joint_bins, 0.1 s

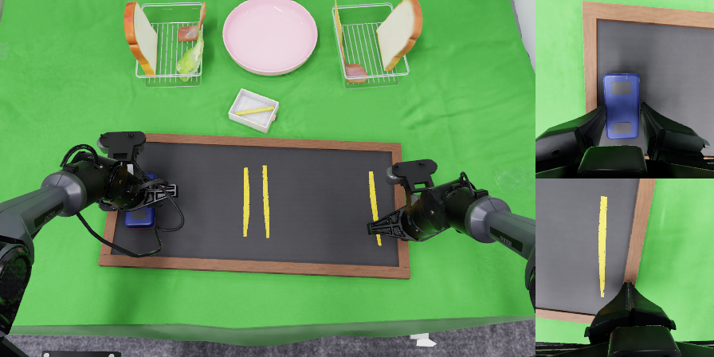R joints 14 98 -38 -6 26 11, 267 -250 28, 14 2 -99, 13 -99 0, 0. L joints -12 105 -50 4 27 -20, 328 234 33, 21 0 -98, 2 -100 1, 51. Camera 13 6 871, 39 -1 -92, -1 -100 1

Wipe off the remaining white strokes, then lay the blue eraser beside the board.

128 128 128 128 127 128 0 127 124 135 127 126 127 31
